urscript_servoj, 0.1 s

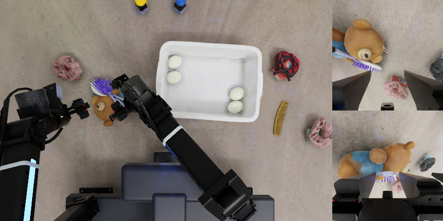R joints 42 127 94 -27 -24 19, 344 156 105, 7 60 -80, -52 71 48, 49. L joints 13 93 62 -47 9 -7, 318 303 135, 24 -10 -97, -33 93 -18, 63. Camera 304 16 853, 2 -1 -100, 1 -100 2
servoj([0.7312, 2.2151, 1.6377, -0.4777, -0.4215, 0.3285]) # right
rq_move(107) # right
servoj([0.2237, 1.6219, 1.0813, -0.8250, 0.1598, -0.1220]) # left
rq_move(64) # left

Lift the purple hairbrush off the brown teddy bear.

servoj([0.7297, 2.2119, 1.6184, -0.4616, -0.4224, 0.3271]) # right
rq_move(242) # right
rq_move(61) # left
